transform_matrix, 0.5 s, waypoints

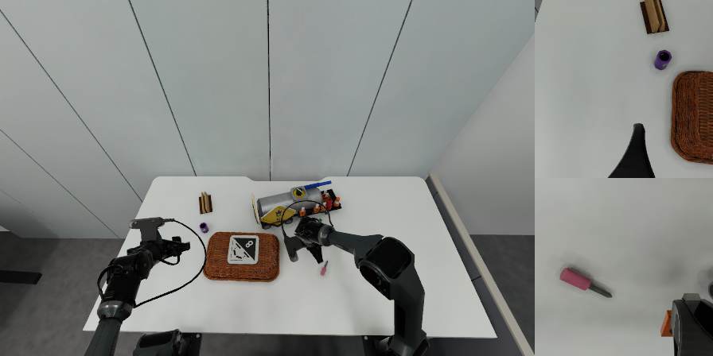R 331 -126 83, 19 -21 -96, 95 29 13, 9. L 257 342 255, 60 7 -79, 12 -99 0, 60. Camera -60 24 955, 63 2 -77, 1 -100 -2
right matrix: -0.255 0.947 0.194 0.331 0.931 0.294 -0.214 -0.126 -0.260 0.126 -0.957 0.083; gripper: 0.009
left matrix: 0.788 0.117 0.604 0.257 0.095 -0.993 0.069 0.342 0.608 0.003 -0.794 0.255; gripper: 0.060

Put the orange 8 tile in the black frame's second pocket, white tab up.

right matrix: 0.222 0.887 0.406 0.373 0.916 -0.332 0.226 -0.128 0.335 0.322 -0.886 0.146; gripper: 0.000
left matrix: 0.787 0.111 0.607 0.257 0.086 -0.994 0.071 0.342 0.611 -0.004 -0.792 0.255
